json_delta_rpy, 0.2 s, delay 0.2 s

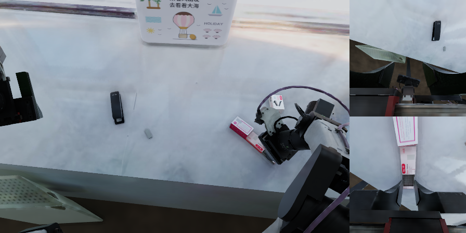R 334 -350 24, 26 29 -92, 73 -68 -1, 33. L 265 316 267, 52 17 -83, 30 -95 0, 86. Camera 35 -72 770, 47 5 -88, 11 -99 0

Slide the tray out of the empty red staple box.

{"right": {"position": {"x": -1.6, "y": 2.1, "z": -2.1}, "rotation": {"roll": 0.4, "pitch": 0.2, "yaw": 0.3}, "grip": 0.37}, "left": {"grip": 1.00}}
